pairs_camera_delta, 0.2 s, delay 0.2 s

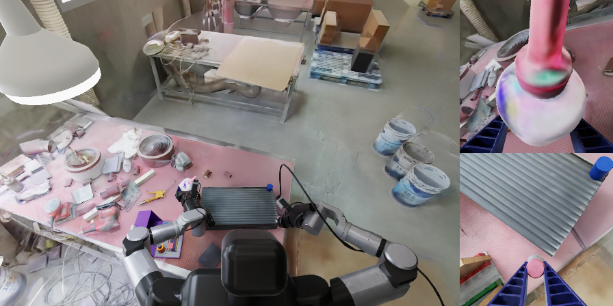R 250 331 1073, -35 25 90, 79 -45 42, 20. L -253 194 1190, -38 -47 79, 85 16 50, 64. Camera 1234, 2 -66 -75

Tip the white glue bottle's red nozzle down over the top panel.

R: position x=+0 y=+0 z=+0 grip=-14 | L: position x=+35 y=-13 z=-11 rotation rx=-0.5 ry=-4.0 rz=+17.1 grip=-19
